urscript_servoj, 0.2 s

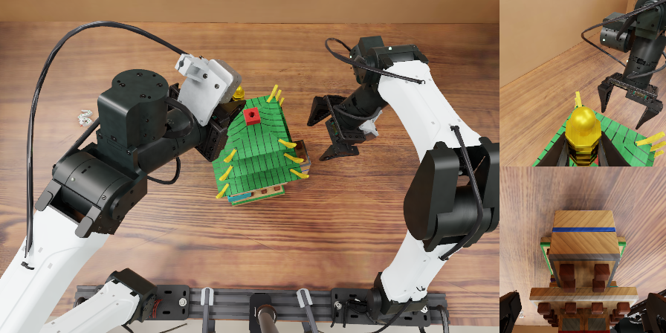R joints 8 111 91 -75 -29 82, 330 -121 130, -14 48 -86, -97 -25 2, 81. L joints -30 62 70 -34 13 7, 281 47 361, 66 -63 -41, -69 -72 -1, 17. Camera -7 14 837, 36 2 -93, 2 -100 -1
servoj([0.1476, 1.9297, 1.5802, -1.3082, -0.5125, 1.4296]) # right
rq_move(38) # right
servoj([-0.5250, 1.0803, 1.2299, -0.5849, 0.2288, 0.1214]) # left
rq_move(208) # left

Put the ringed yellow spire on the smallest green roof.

rq_move(34) # right
servoj([-0.5418, 1.0410, 1.1740, -0.5501, 0.2275, 0.1021]) # left
rq_move(255) # left
